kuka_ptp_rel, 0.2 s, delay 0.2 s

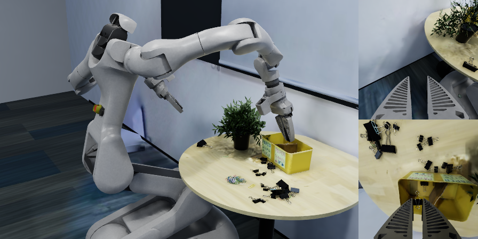R joints 44 -28 -134 -80 -17 35 52, 486 -221 139, 29 -20 -94, 5 98 -19, 22. L joints 103 42 -43 -135 -22 71 -47, 277 394 112, 59 -26 -76, -40 -92 0, 40. Base. Camera -652 -1493 819, 41 84 -34, 90 -44 0

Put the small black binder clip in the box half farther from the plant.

R: PTP_REL {A1 -5.04, A2 2.15, A3 -0.48, A4 6.16, A5 -3.21, A6 0.00, A7 -4.14}
R: GRIP(19.1)
L: GRIP(40.3)
